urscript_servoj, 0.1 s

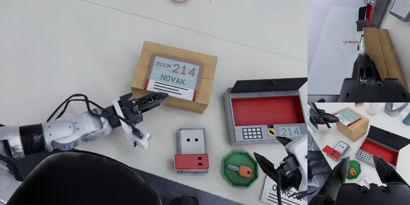R joints -112 -115 130 -13 72 -4 41, 248 -219 128, 49 62 -62, 78 -63 -1, 52. L joints -30 53 -54 -17 41 7 13, 293 9 89, 68 -73 -5, -8 0 -100, 0. Camera 96 -36 669, 29 10 -95, 33 -94 0
servoj([-1.9487, -2.0035, 2.2647, -0.2289, 1.2533, -0.0637, 0.7214]) # right
rq_move(94) # right
servoj([-0.5152, 0.9234, -0.9385, -0.2941, 0.7189, 0.1201, 0.2320]) # left
rq_move(255) # left

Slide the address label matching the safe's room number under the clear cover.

rq_move(92) # right
servoj([-0.5059, 0.9265, -0.9345, -0.3062, 0.7189, 0.1261, 0.2314]) # left
